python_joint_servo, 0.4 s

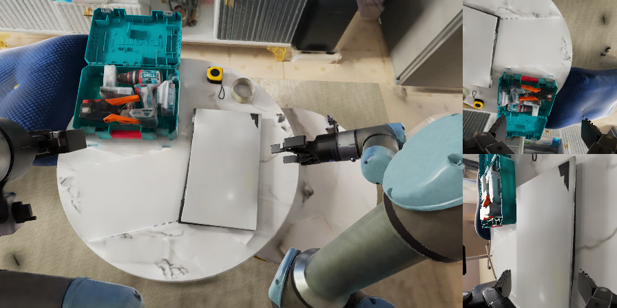R joints 48 -73 134 -117 -44 139, 439 -179 117, 20 79 -58, -14 -57 -81, 80. L joints 73 -127 113 -103 -82 -15, 367 293 502, 47 2 -88, -2 100 1, 87. Camera 133 90 963, 36 -15 -92, -17 -98 9
right.servo_j([0.839, -1.283, 2.331, -2.047, -0.770, 2.421])
right.gripper.move(0.080)
left.servo_j([1.281, -2.220, 1.973, -1.799, -1.433, -0.261])
left.gripper.move(0.087)

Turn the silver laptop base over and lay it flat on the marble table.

right.servo_j([0.832, -1.298, 2.325, -2.023, -0.773, 2.413])
left.gripper.move(0.088)
